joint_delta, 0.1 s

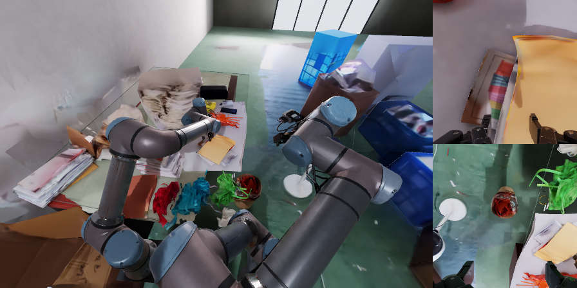R joints 44 -127 112 -95 -70 -42, 374 -339 421, 48 1 -88, -1 100 0, 88. L joints 65 -49 72 -117 -97 178, 725 46 83, 0 -13 -99, -39 -91 12, 50. Camera -129 -55 923, 69 3 -72, 5 -100 1

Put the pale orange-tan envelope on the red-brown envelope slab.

L486530451551509548499
